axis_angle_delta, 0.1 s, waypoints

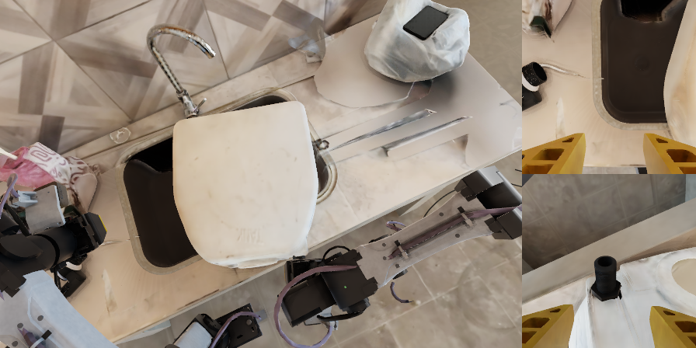R 47 -35 104, 30 17 -94, 31 91 26, 50. L 271 321 318, 46 2 -89, -1 -100 -3, 36. Camera 5 -7 845, 38 -4 -92, -40 -91 -13

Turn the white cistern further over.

right position: 0.6 -0.2 -1.5; rotation: -0.90 -0.37 -0.21 1.9; gripper: 5.0
left position: 0.3 0.2 -0.1; rotation: -0.90 0.10 0.42 2.3; gripper: 3.6
